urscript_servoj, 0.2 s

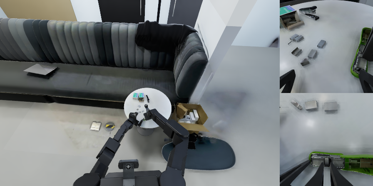R joints -63 24 81 -58 -81 -10 56, 595 -144 31, 24 24 -94, 36 -92 -14, 10. L joints 38 2 -35 48 15 -14 -16, 615 -67 20, 69 -59 -41, -66 -75 -5, 99. Camera -50 -46 1229, 62 -3 -78, -5 -100 0
servoj([-1.1019, 0.4163, 1.4057, -1.0069, -1.4214, -0.1778, 0.9699]) # right
rq_move(230) # right
servoj([0.6682, 0.0295, -0.6192, 0.8351, 0.2675, -0.2417, -0.2718]) # left
rq_move(2) # left

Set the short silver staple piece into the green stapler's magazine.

servoj([-1.1119, 0.4293, 1.4016, -1.0226, -1.4240, -0.1884, 0.9802]) # right
rq_move(205) # right
